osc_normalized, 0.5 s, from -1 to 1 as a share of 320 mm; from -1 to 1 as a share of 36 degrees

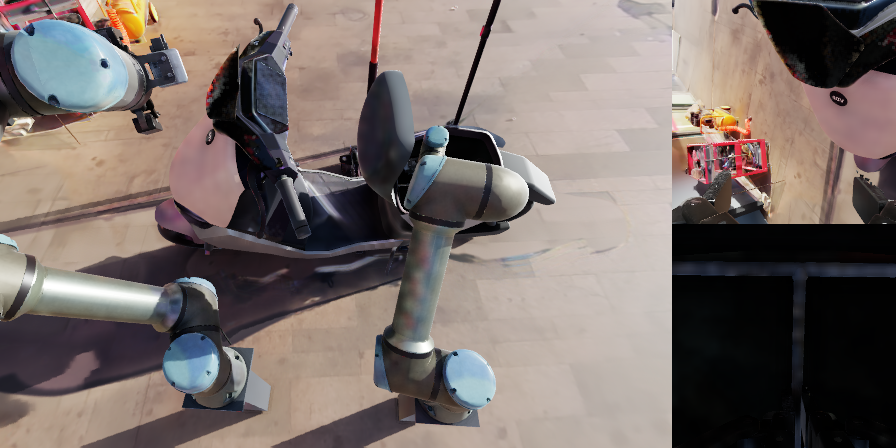R 754 -316 517, 21 -6 -97, 97 13 21, 8. L 359 333 1210, 73 35 -59, -53 -26 -81, 88. Camera -133 -32 1568, 54 4 -84, 6 -100 -1

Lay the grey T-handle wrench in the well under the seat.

[0.001, 0.001, -0.013, 0.000, 0.000, 0.000, 1.00, 0.000, 0.000, 0.000, 0.000, 0.000, 0.000, -1.00]
